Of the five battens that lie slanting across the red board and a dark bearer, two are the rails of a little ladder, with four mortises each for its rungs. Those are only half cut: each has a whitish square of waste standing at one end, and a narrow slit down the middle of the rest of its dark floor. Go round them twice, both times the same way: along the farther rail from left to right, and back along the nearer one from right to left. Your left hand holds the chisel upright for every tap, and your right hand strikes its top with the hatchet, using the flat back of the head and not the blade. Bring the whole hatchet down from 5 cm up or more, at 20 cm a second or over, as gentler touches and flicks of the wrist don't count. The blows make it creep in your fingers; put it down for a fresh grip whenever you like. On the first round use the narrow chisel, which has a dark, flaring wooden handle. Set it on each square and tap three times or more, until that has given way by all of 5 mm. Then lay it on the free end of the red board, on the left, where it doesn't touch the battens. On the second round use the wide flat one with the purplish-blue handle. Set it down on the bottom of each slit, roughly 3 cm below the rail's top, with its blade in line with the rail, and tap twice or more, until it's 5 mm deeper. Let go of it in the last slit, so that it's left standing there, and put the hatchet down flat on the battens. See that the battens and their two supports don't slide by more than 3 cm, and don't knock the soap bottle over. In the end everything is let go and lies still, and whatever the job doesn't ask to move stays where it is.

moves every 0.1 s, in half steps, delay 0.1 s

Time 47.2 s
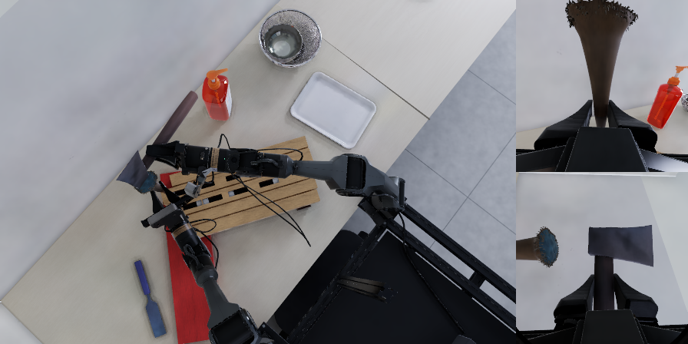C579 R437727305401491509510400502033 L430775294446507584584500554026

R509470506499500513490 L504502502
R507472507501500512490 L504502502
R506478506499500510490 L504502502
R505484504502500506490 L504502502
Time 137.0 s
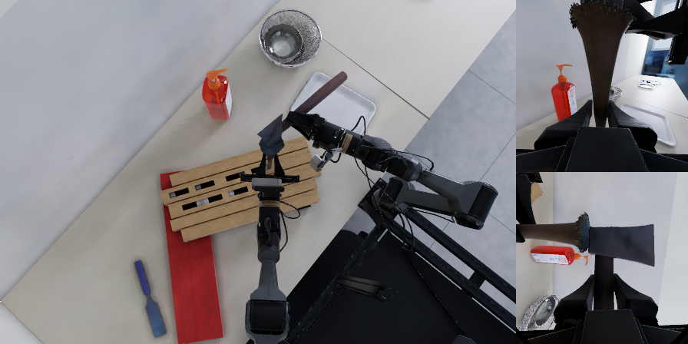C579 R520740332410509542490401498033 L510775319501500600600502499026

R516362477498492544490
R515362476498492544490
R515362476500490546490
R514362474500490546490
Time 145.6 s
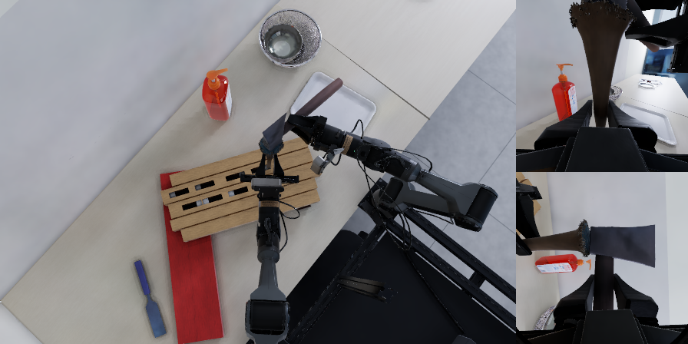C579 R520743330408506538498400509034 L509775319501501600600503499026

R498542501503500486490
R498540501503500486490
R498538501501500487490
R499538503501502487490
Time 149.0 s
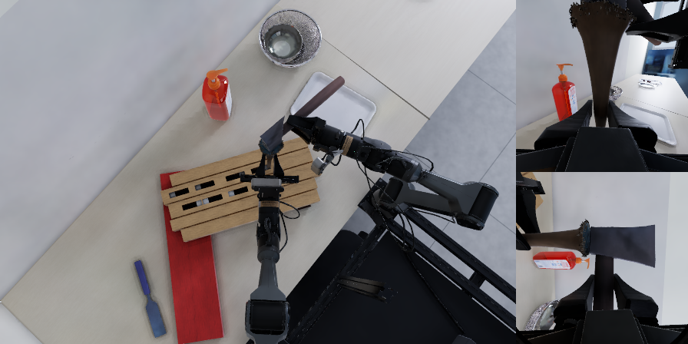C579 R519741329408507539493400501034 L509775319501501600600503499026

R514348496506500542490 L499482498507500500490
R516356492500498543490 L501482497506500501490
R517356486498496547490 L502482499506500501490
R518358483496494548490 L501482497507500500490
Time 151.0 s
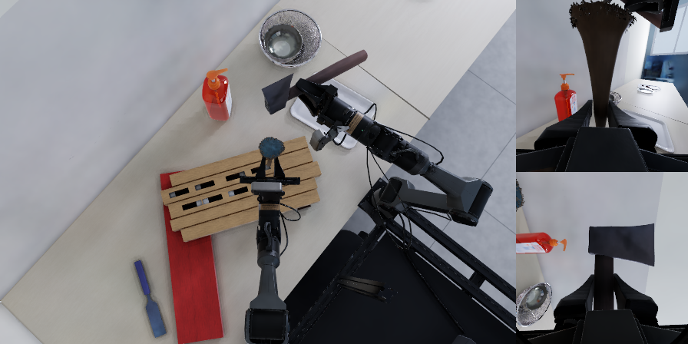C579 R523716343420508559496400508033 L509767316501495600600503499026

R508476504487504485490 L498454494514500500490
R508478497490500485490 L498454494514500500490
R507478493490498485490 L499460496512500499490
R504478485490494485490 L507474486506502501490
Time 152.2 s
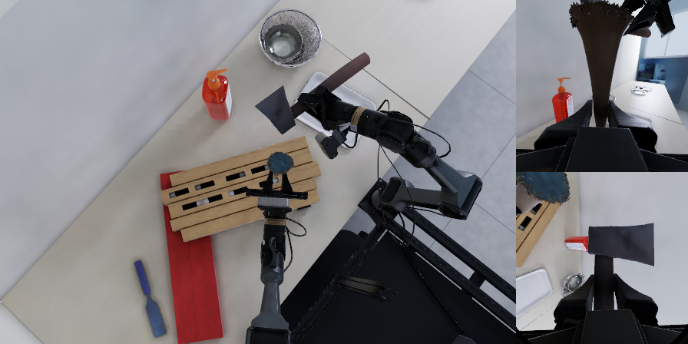C579 R527723335428552545457415530033 L515763306506493600600503494026

R505492497499500498490 L505520497
R504488499501502502490 L503518501496500501490
R504488502501502502490 L499518503
R506490501500502500490 L501520504
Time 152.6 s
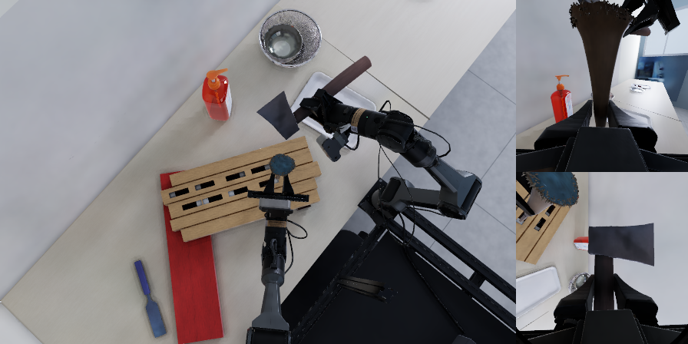C579 R529726333431558542452419533033 L516764305507495600600503493026

R506490501500502500490 L501524504494500499490
R503490501 L499526506493500500490
R501486502501502504490 L500530507493500500490
R499484503501502504490 L500530507493500500490
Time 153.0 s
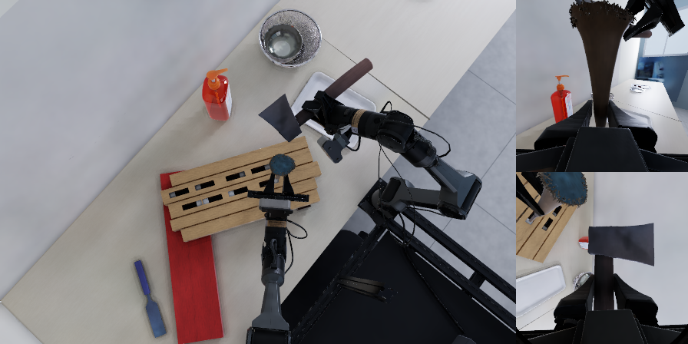C579 R530728332433562541449421535033 L516764305507494600600503493026

R499484503 L500530507493500500490
R499482506503502505490 L499524506494500502490
R497478507504502507490 L499522506
R496476505506502508490 L499522506
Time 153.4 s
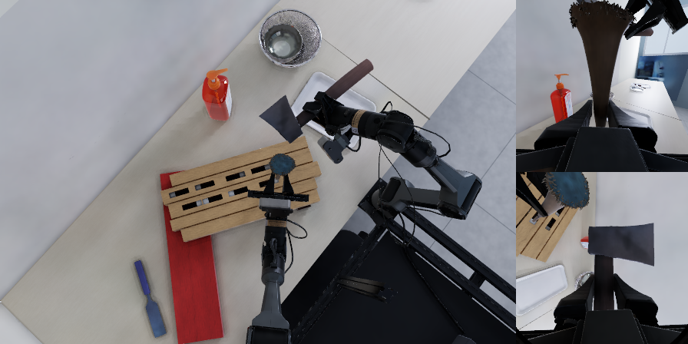C579 R531729332434564540447423535033 L516766306507495600600503493026

R497476507506502508490 L499522506
R494476506504502509490 L498518504
R496478505503502508490 L498510501
R496482505503502508490 L498504501
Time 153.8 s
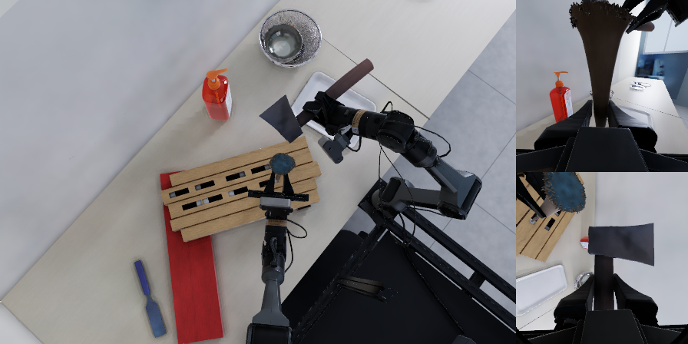C579 R531729332434563541448422535033 L516768306507497600600503493026

R496488505
R498494504
hold
hold
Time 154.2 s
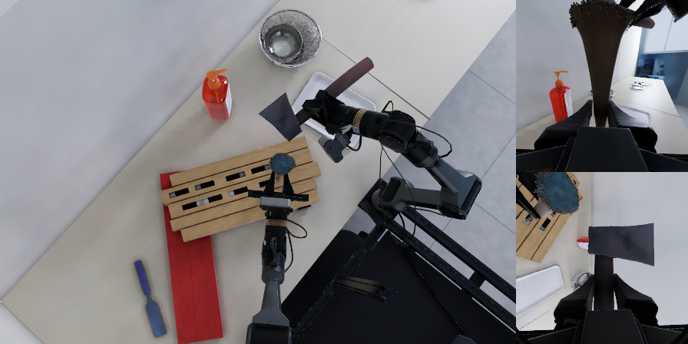C579 R530727332432560542450420534033 L516768306507497600600503493026

hold
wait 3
R501498509502504503490 L500500500
R502494521503510505490 L500502500
R506486542511520512490 L501506502
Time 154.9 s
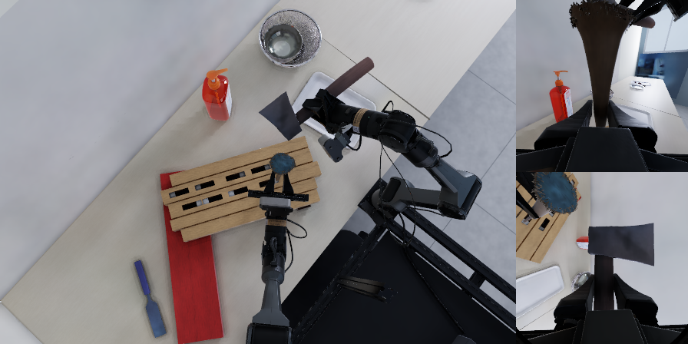C579 R530726333432560543451420535033 L516768306507498600600503493026

R512480557515528519490 L502508503
R516474567521530524490 L502514506500498500490
R521464568524532529490 L500516507
R524450561529528533490 L502516506500498500490
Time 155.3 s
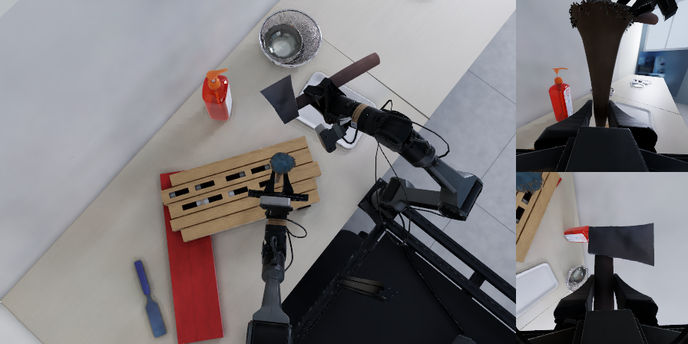C579 R531724342434550556464413535033 L516771307507500600600504493026

R524442554533524535490 L502514506
R521436542537516538490 L502508506499498498490
R517432529540510538490 L502506506
R509434511540502538490 L502506506
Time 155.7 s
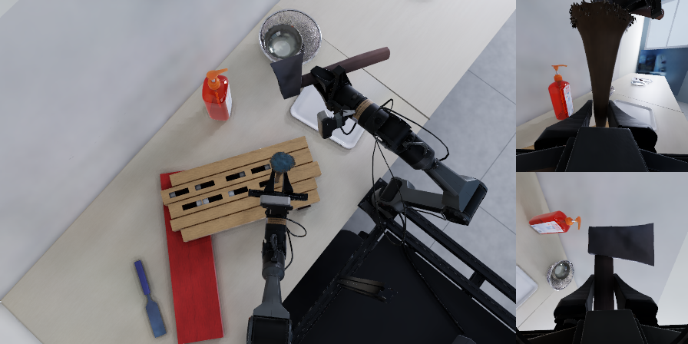C579 R533718352435527571486404524033 L516774307507501600600504493026

R504434492541494535490 L503506505
R494444470540482531490 L502508503
R488452453539474529490 L504506502
R483470435534466523490 L504506502
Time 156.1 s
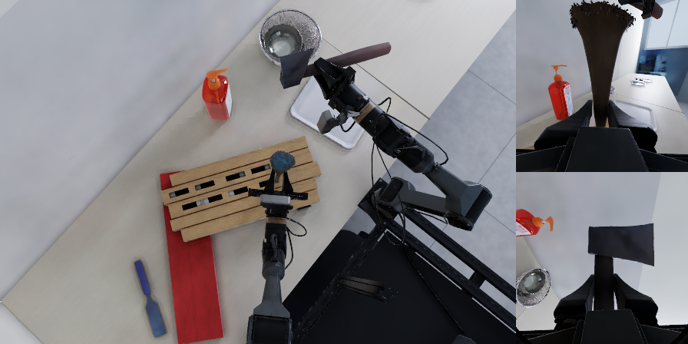C579 R532710352430500572505400505033 L516774308506500600600504494026

R476488422528462517490 L502506503
R476506415521460510490 L501506502
R476520415517458503490 L501506502
R480532417509458499490 L502506499
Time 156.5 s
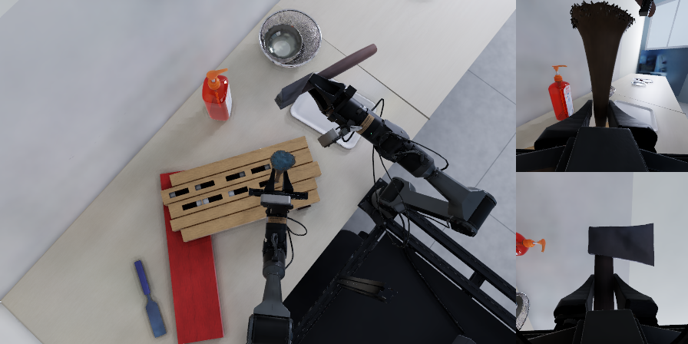C579 R528709341417483554516401493033 L516774308506500600600504494026

R483538420504462495490 L502506499
R493530447501476494490 L502506499
R500528464498484497490 L502504499
R502526474495488496490 L502504499
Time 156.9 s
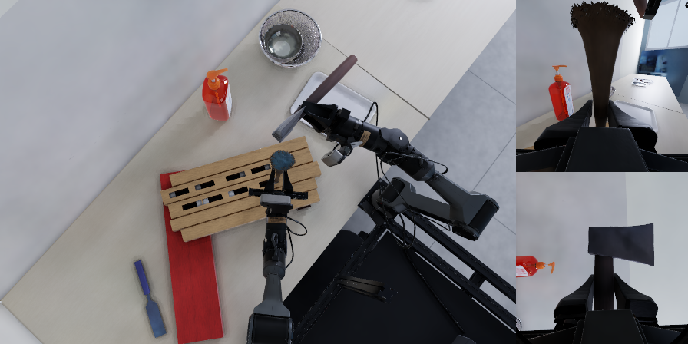C579 R524714327407483531515402491033 L516774308506500600600504494026

R504528481492490496490 L502506499
R504524488492494496490 L502504499
R506520494492498496490 L502504499
R507514503492502498490 L502504499
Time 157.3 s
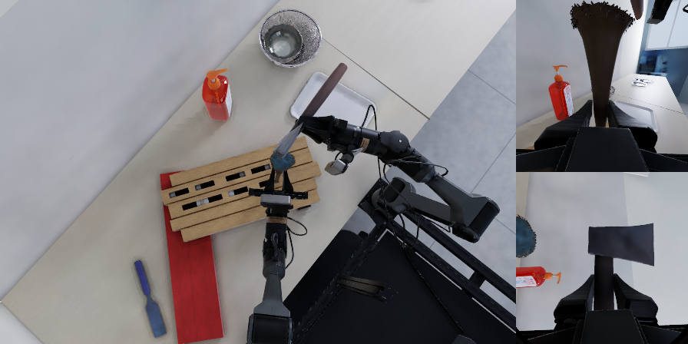C579 R523718320403486520512401492033 L516774308506500600600504494026

R508512509490506499490 L502504499
R508510512491508501490 L502504499
R507510514491508501490
R507508514491508501490
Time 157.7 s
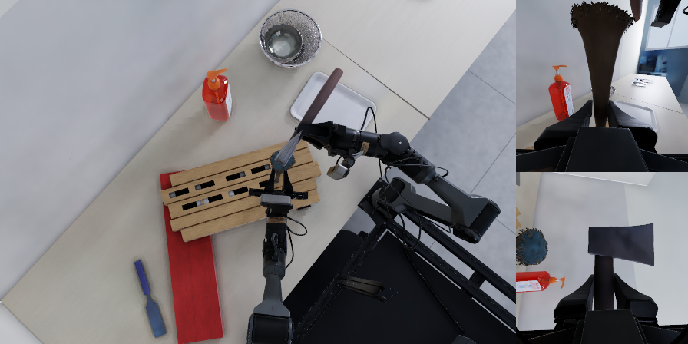C579 R523721317402488515511401493033 L516774308506500600600504494026

R507506514491508501490
R508504519491510501490
R508500523491512501490
R508498526492514503490
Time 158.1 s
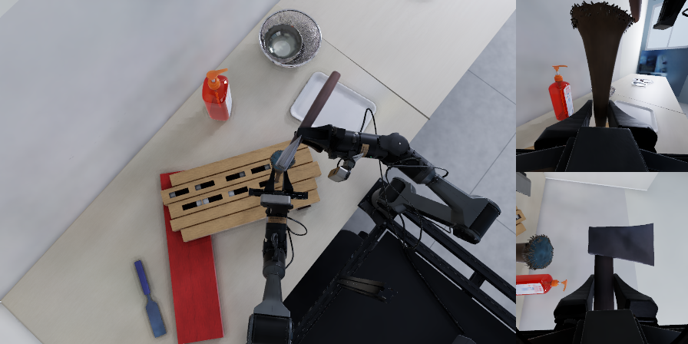C579 R523722315401490512510401494033 L516774308506500600600504494026

R507496529492514503490
R508496530492516503490
R507496529491516504490
R507496529492514503490
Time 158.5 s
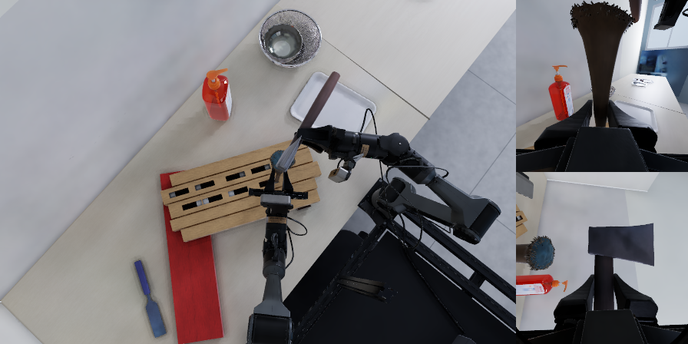C579 R523722315401490512510401494033 L516774308506500600600504494026

R505498526494512502490
R502500518496508501490
R501502512
R500502507
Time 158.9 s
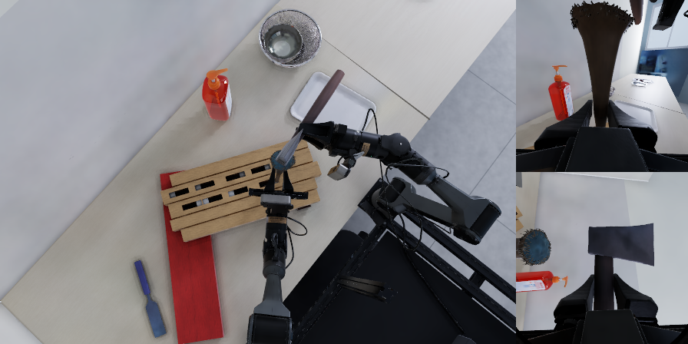C579 R524722318402489517511401497033 L516774308506500600600504494026

R500502500
hold
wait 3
R494534506499500491490
R490610517491502472490
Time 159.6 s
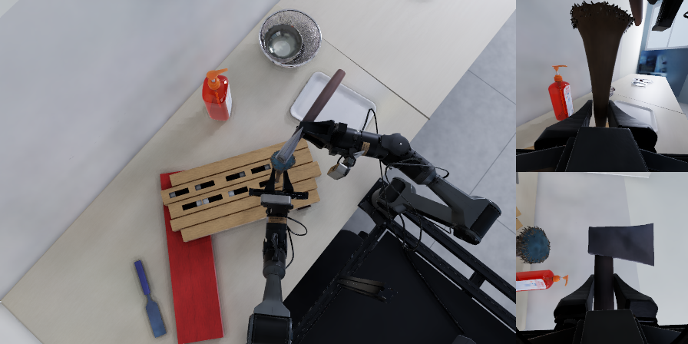C579 R524722319402489519511401498033 L516774308506500600600504494026

R490682521484502458490
R493688519484502455490
R494628513489502469490
R497558507499500484490
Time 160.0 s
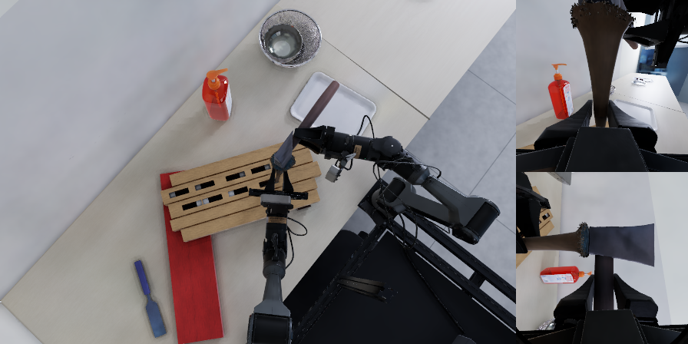C579 R524742321402506520496400508033 L516775308506501600600504494026

R496550505506498484490 L498492501
R496550505506498484490 L500492500
R496550505506498484490 L500494500
R496550505506498484490 L500494500
R498546504506498484490 L500494500
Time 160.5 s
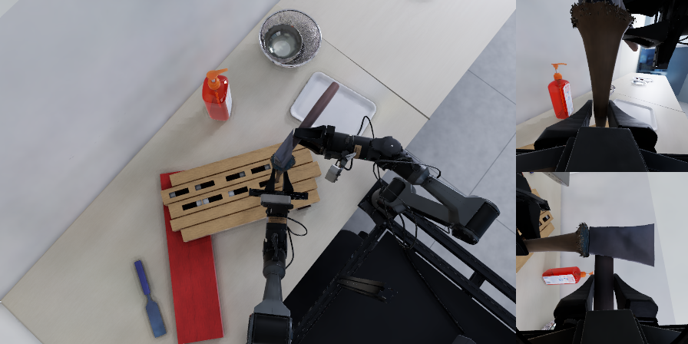C579 R524743321402506520496401510033 L516775308506501600600504494026

R498544504507500486490 L498494501
R497540502506500487490 L498494501
R498536501507500488490 L498494501
R499532503507500488490 L498496501
R501530502507500488490 L498494501
R501528502506500491490 L498494501
R499528503506500491490 L498496501
R499530503506500491490 L498496501
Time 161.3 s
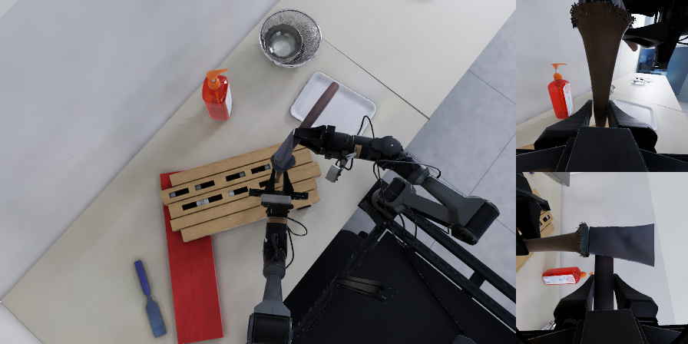C579 R524743321402506520496401509033 L516775308506501600600504494026

R501530502505500489490 L498496501
R501530502505500489490 L500496500
R499530503505500489490 L498496501
R499530503505500489490
R501530502505500489490
R501530502505500489490
R500530500505500489490
R500500500508500497490 L500502500
R501472502509500503490 L500508500
R503444501511500509490 L498506501
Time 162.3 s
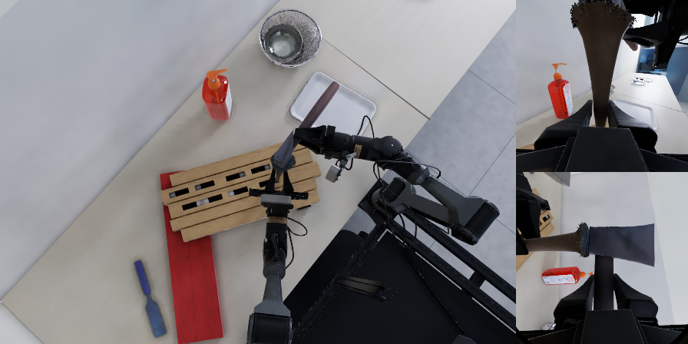C579 R524742321402506520496400508033 L516775308506501600600504494026

R504424499513500515490 L500504500
R504412499511500519490 L500506500
R506406501506500523490 L500504500
R507406500500502524490 L500504500
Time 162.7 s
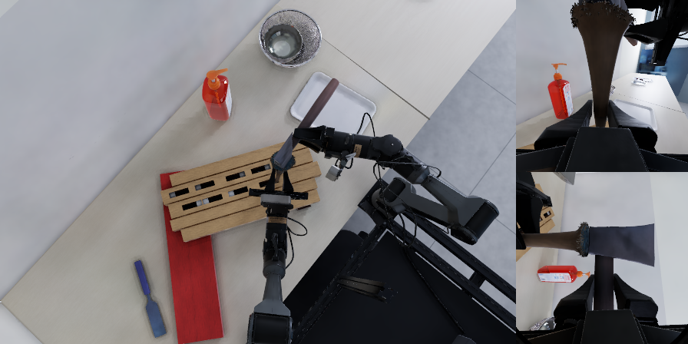C579 R523741320402506518494400500033 L516775308506501600600504494026

R510398501496502527490 L500504500
R512392499494502531490 L500504500
R513388498492502532490 L500504500
R514384496492500534490 L500504500
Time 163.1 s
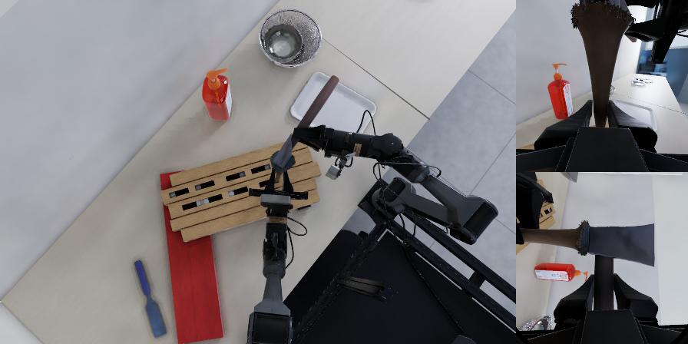C579 R523740321402507518492400495033 L516775308506500600600503494026

R514380493490500536490
R514376488488498537490
R515372483488498539490
R517368482488496539490
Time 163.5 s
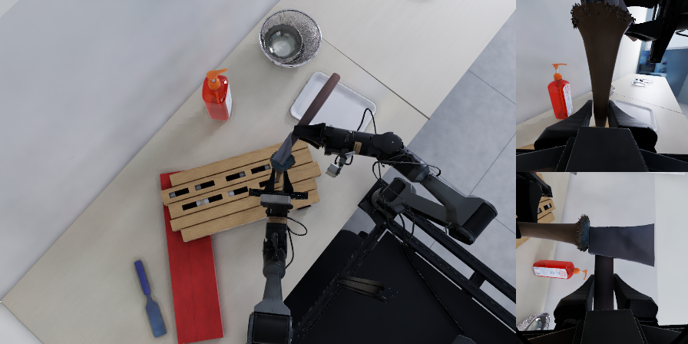C579 R523740322402507519492401493033 L516775308506500600600503494026

R517372482488496539490
R517374482485496539490
R515378480485496539490
R514380478484496537490
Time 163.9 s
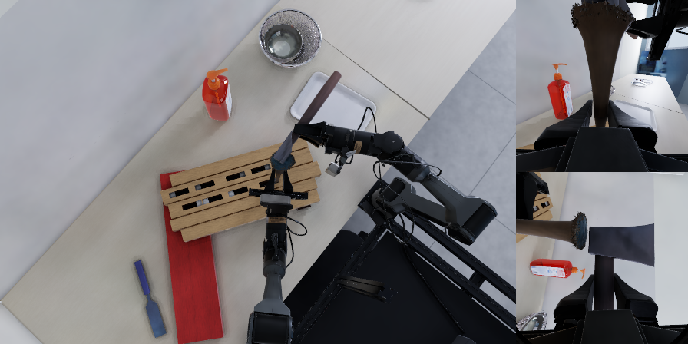C579 R523738323402505520493401492033 L516775308506500600600503494026

R514382478484496537490
R514382478484496537490
R515392480485496534490
R512412482487496528490
R508442487489496519490
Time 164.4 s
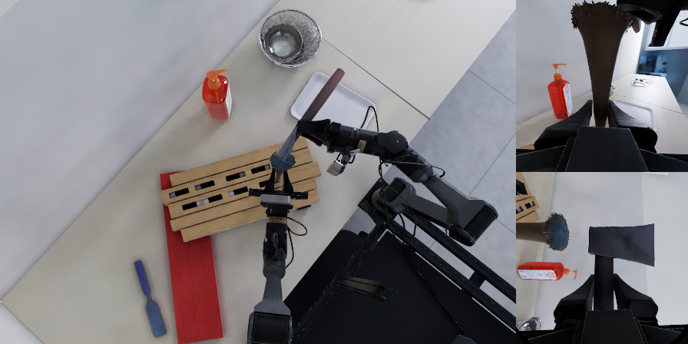C579 R524729322402497520502400494033 L516775308506500600600503494026

R503474493492498510490
R500496500
R499504503
R498506504
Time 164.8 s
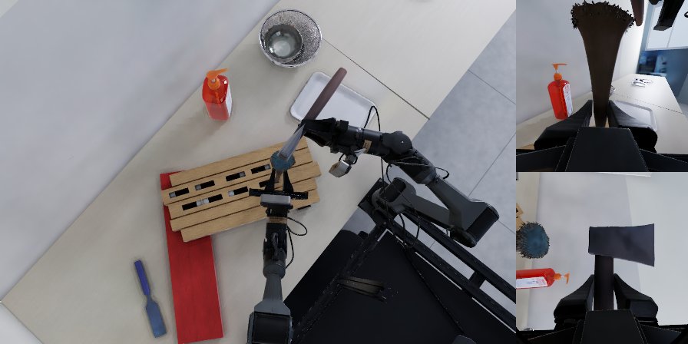C579 R525722320402490519510400498033 L516775308506500600600503494026

R499506503
R499506503
R501506504
R501506504
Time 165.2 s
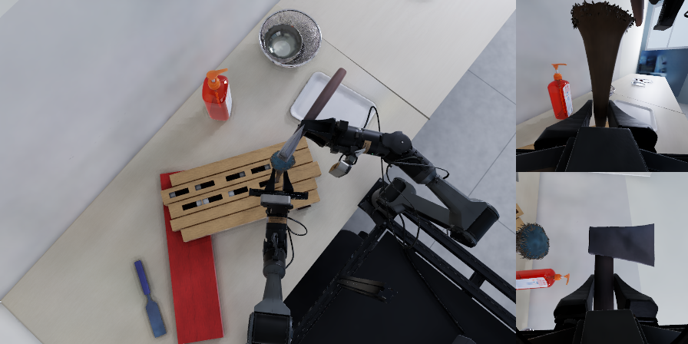C579 R525722320402490519510400498033 L516775308506500600600503494026

R499504503
R499504503
hold
hold
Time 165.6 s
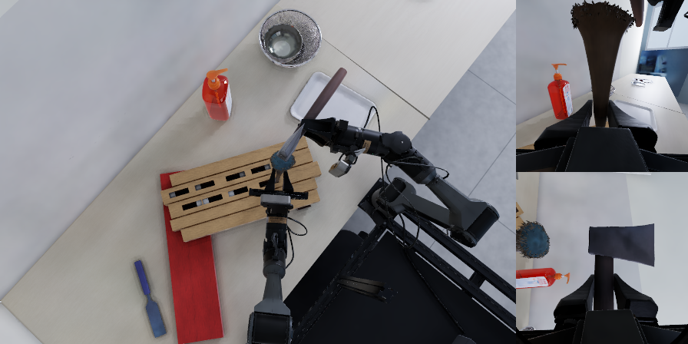C579 R525723321402491519509400498033 L516775308506500600600503494026

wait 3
R492554506495500489490
R483656511485502464490
R487702509483502453490
R491656508487502463490
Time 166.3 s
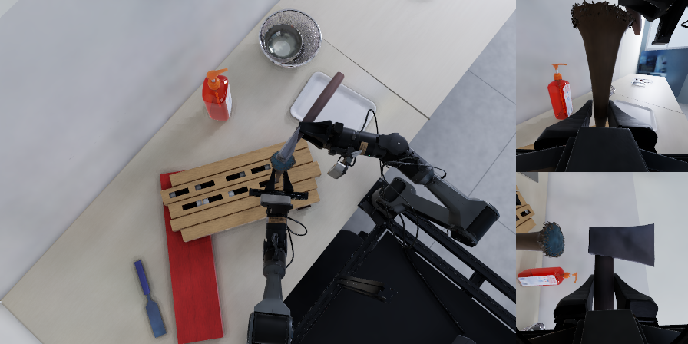C579 R524734321402499520501400502033 L516775308506500600600503494026

R496582505496502479490
R497546502506500484490
R497546502507498486490
R498546504507498486490
